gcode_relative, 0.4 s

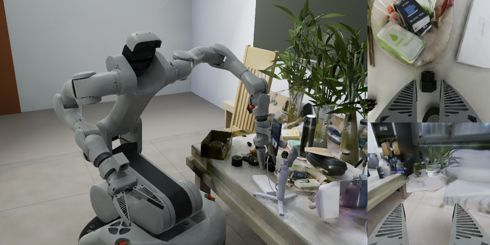R 336 -267 174, 93 -2 -38, -2 -100 0, 119. L 237 555 28, 16 11 -98, -23 -96 -15, 59. Base. Camera 1147 -859 846, -69 64 -34, 68 73 0

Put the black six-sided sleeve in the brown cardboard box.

T2 G91 G1 X0.8 Y1.5 Z-0.1 A0.0 B0.2 C-0.1 S44.8
